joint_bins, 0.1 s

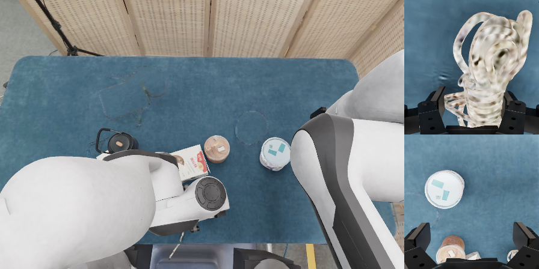R joints -1 -41 0 -154 0 113 45, 329 -255 309, 1 0 -100, -100 2 -1, 85. L joints -8 6 -38 -165 24 157 -42, 191 30 20, -6 19 -98, -95 -30 0, 51. Camera 147 -14 850, 35 2 -94, 9 -100 1

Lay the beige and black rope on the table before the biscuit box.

128 128 128 128 128 128 128 255 128 128 128 128 128 128 128 51
